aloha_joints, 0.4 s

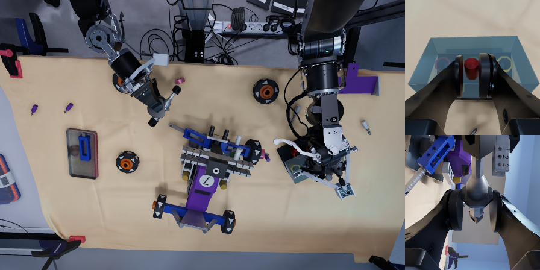R joints -26 19 -4 106 -78 -16 28, 249 -98 150, 79 62 1, -6 5 100, 30. L joints -23 -21 -3 85 -7 23 61, 418 342 111, 65 40 -65, 52 -86 0, 16. Camera 120 12 679, 34 -2 -94, -2 100 -2
[-0.394, -0.368, -0.052, 1.486, -0.130, 0.406, 1.060, 0.17, -0.458, 0.323, -0.078, 1.849, -1.363, -0.275, 0.480, 0.33]

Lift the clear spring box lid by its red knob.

[-0.922, -0.433, 0.025, 0.846, -0.184, 0.248, 1.324, 0.00, -0.458, 0.323, -0.078, 1.849, -1.363, -0.275, 0.480, 0.00]
